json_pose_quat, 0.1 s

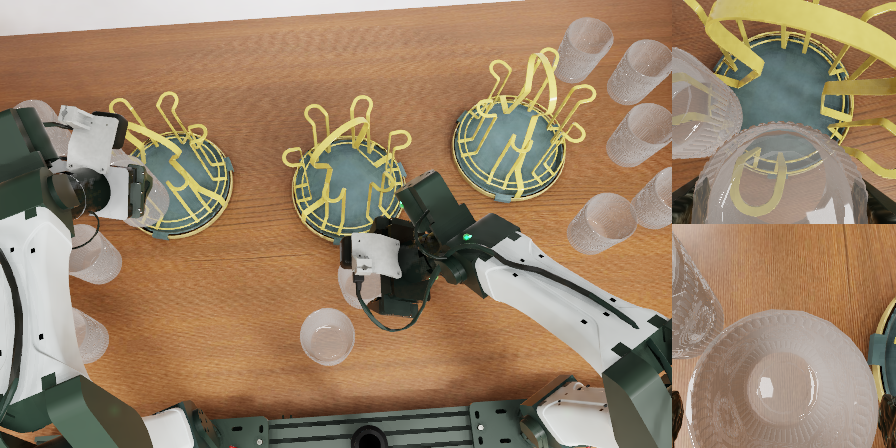R 221 -17 93, 3 59 -81, 100 -4 1, 93. L 355 321 193, 52 -14 -84, -21 -98 3, 68. Camera 15 32 903, 34 0 -94, -6 -100 -2
{"right": {"position": [0.221, -0.017, 0.093], "rotation": [0.210, -0.685, -0.659, -0.227], "gripper": 0.093}, "left": {"position": [0.355, 0.321, 0.193], "rotation": [0.044, 0.955, -0.100, 0.277], "gripper": 0.068}}

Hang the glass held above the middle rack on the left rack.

{"right": {"position": [0.221, -0.015, 0.084], "rotation": [0.206, -0.692, -0.655, -0.221]}, "left": {"position": [0.357, 0.328, 0.169], "rotation": [0.048, 0.958, -0.094, 0.265], "gripper": 0.027}}
